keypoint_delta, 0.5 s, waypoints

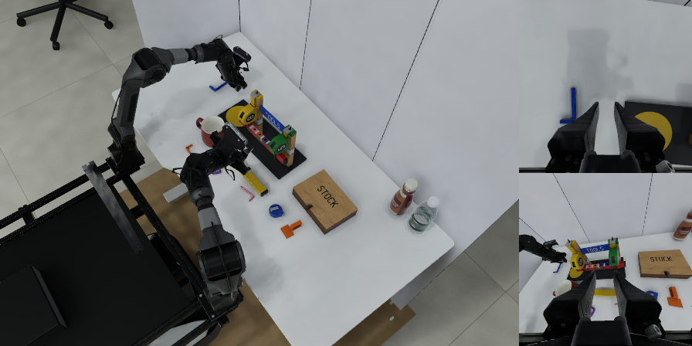R -36 1032 725, 56 48 67, 66 23 -71, 29. L -83 1239 1143, 17 97 19, 71 1 -71, 24. Camera 1291, 0 85 52, 100 0 0

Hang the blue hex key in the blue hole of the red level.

R500500500497499503503501497 L454499557498500502505501496
